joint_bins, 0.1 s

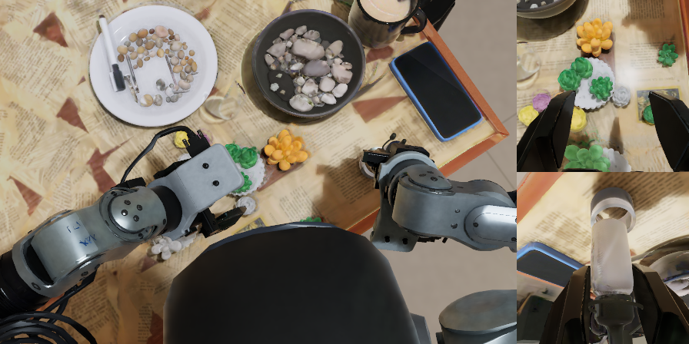R joints -31 -73 49 -50 -64 3 81, 199 -172 80, 42 -14 -90, 35 94 1, 26. L joints -47 65 -36 -44 -70 63 -4, 198 37 101, 19 -62 -77, -95 -31 1, 56. Camera 101 18 732, 17 -3 -98, -20 -98 0

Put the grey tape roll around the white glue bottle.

129 128 129 129 126 128 126 48 128 128 128 128 128 128 128 177
